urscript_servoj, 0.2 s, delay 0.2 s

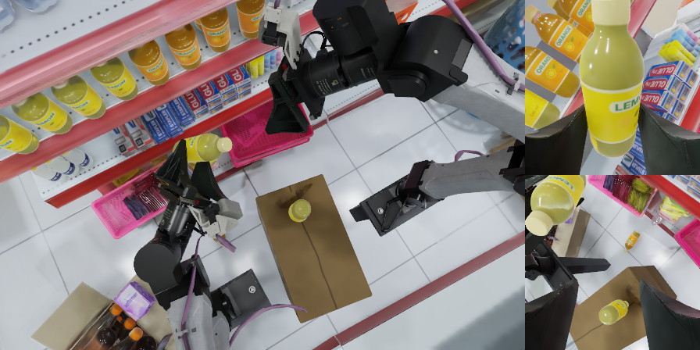R joints 33 79 86 -48 -24 13, 254 -17 722, 37 71 -60, 61 -67 -43, 59. L joints -7 50 14 49 44 43, 282 134 679, 60 -78 17, -40 -48 -78, 45. Camera 78 109 1229, 18 -11 -98, -50 -87 0
servoj([0.5788, 1.3703, 1.4939, -0.8340, -0.4130, 0.2316]) # right
rq_move(83) # right
servoj([-0.1156, 0.8689, 0.2478, 0.8608, 0.7748, 0.7434]) # left
rq_move(123) # left

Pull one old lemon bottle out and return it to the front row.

servoj([0.8223, 1.3970, 1.3787, -0.4284, 0.0059, 0.2384]) # right
rq_move(84) # right
servoj([0.3652, 0.7921, 0.4431, 0.5510, 0.7697, 0.2468]) # left
rq_move(255) # left
